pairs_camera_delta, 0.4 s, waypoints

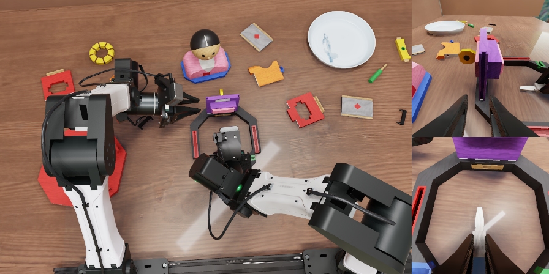R 46 39 872, -6 -42 91, 99 -12 1, 13. L -27 -78 873, 97 1 25, 8 94 -33, 25. Camera 850, -2 -33 -94

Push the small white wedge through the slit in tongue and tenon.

R: position x=-12 y=-28 z=-9 rotation rx=-0.3 ry=-1.5 rz=+0.8 grip=-13 | L: position x=+18 y=+5 z=+5 rotation rx=-0.6 ry=-0.2 rz=-0.4 grip=+1
